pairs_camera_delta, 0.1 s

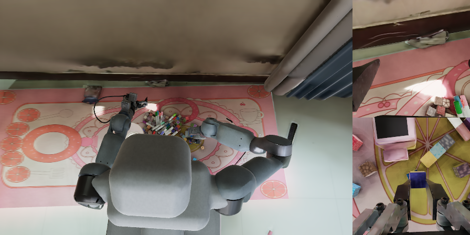R 97 144 1427, -26 31 91, -4 -95 31, 19. L -225 -134 1349, 18 -55 81, 97 22 -7, 101. Camera 1469, 0 -31 -95

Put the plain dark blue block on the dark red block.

R: position x=+1 y=+4 z=+7 rotation rx=+0.0 ry=+0.1 rz=-0.1 grip=-19
